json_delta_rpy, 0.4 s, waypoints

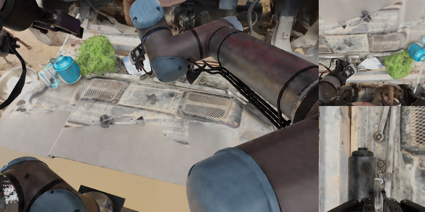R 543 198 141, 26 2 -97, -96 -4 -26, 14. L 373 360 445, 47 -2 -88, 2 100 0, 87. Camera 76 2 787, 41 24 -88, 27 -95 -13

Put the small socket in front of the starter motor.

{"right": {"position": {"x": -26.7, "y": 99.8, "z": -16.7}, "rotation": {"roll": -0.3, "pitch": 1.0, "yaw": 0.0}, "grip": 0.00}}
